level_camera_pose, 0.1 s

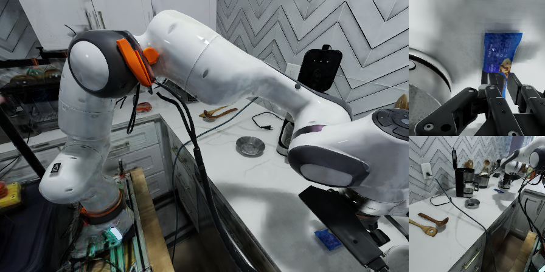R 345 447 223, 25 96 9, -32 0 95, 20. Camera 515, -1 57 82, 100 2 0
R586612306525596509468500595020

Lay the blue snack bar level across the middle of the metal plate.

R585612306524597509468499595020
